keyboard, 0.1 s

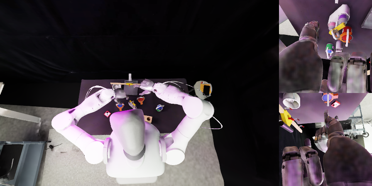R 6 972 405, -47 88 6, 61 38 -69, 62, tips -49 -63 196, -46 -139 201, -24 -81 96, -2 -80 90, 17 -88 80. L -129 1075 344, 8 99 -13, 71 4 70, 57, tips -48 65 189, -48 138 195, -24 86 93, -4 87 86, 15 92 76. Camera 1267, 1 93 36, 100 -2 0

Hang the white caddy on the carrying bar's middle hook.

R> d5 f2 s16 i4 q6 l2 z2 L> d19 f9 w5 l1 z3
